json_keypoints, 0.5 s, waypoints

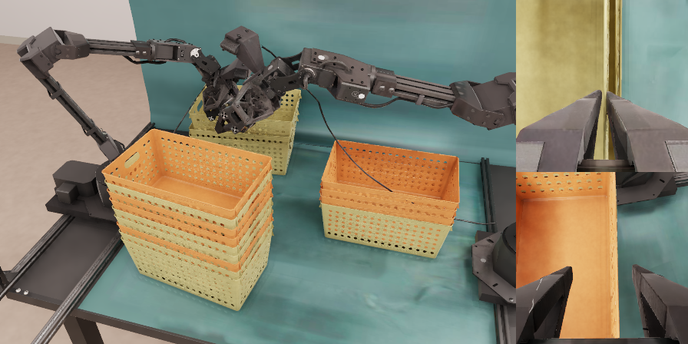R -82 140 349, 4 76 -65, 99 -13 -9, 40. L 204 229 186, 20 -41 -89, -98 -9 -18, 2. Camera -789 -166 807, 75 26 -60, 30 -95 -4
{"right": {"points": [-86.5, 48.9, 426.2, -111.4, 144.4, 351.5, -51.9, 136.5, 346.0]}, "left": {"points": [180.0, 277.4, 292.5, 193.7, 227.7, 183.6, 214.8, 229.6, 187.5]}}

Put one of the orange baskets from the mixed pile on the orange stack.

{"right": {"points": [-85.7, 49.4, 434.2, -110.7, 147.0, 362.2, -50.8, 138.9, 356.0]}, "left": {"points": [179.8, 277.4, 270.0, 193.2, 227.6, 161.3, 212.8, 229.7, 164.5]}}
